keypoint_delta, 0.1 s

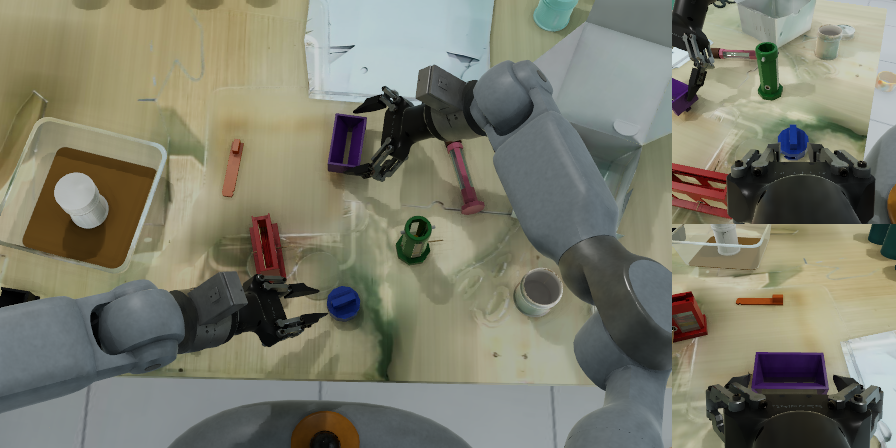R 21 1220 543, -69 72 10, 14 0 99, 98. L -25 1184 285, 66 70 26, 36 0 -93, 33. Camera 1251, 0 95 32, 100 0 0

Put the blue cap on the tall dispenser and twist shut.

R500500500497498496499499504 L500500500498500504501500496
